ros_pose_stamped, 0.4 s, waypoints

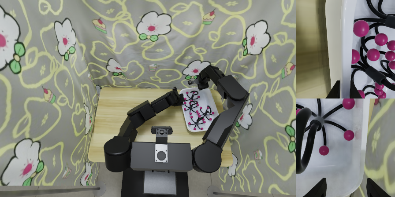R 556 -306 138, 8 -4 -100, 99 14 7, 44. L 442 -179 68, 4 -56 -83, 13 -82 56, 9. Camera -122 45 1209, 46 3 -89, 4 -100 -1
right_pose: {position: {x: 0.5557, y: -0.3062, z: 0.1376}, orientation: {x: 0.656, y: 0.753, z: 0.010, w: 0.045}}
right_gripper: {position: 0.0442}
left_pose: {position: {x: 0.4418, y: -0.1785, z: 0.0680}, orientation: {x: 0.954, y: 0.070, z: -0.002, w: 0.292}}
left_gripper: {position: 0.0094}

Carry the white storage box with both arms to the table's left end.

right_pose: {position: {x: 0.5555, y: -0.3062, z: 0.1375}, orientation: {x: 0.656, y: 0.753, z: 0.010, w: 0.045}}
right_gripper: {position: 0.0446}
left_pose: {position: {x: 0.4174, y: -0.1796, z: 0.0689}, orientation: {x: 0.953, y: 0.059, z: -0.002, w: 0.297}}
left_gripper: {position: 0.0000}
